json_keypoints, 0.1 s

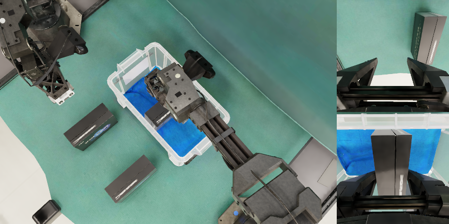R 74 -42 127, 0 0 -100, -4 -100 0, 52. L -115 187 173, -2 -5 -100, -4 -100 5, 56. Camera -87 -205 895, 18 19 -97, 72 -70 0
{"right": {"points": [74.6, -42.0, 247.0, 75.9, -6.3, 126.9, 73.0, -77.9, 127.0]}, "left": {"points": [-113.3, 193.6, 293.1, -116.9, 149.6, 175.3, -113.9, 224.9, 171.2]}}

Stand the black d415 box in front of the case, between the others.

{"right": {"points": [75.6, -42.4, 318.4, 76.7, -15.2, 198.4, 74.6, -69.2, 198.3]}, "left": {"points": [-113.2, 193.6, 293.1, -116.8, 149.1, 175.3, -113.9, 225.4, 171.2]}}
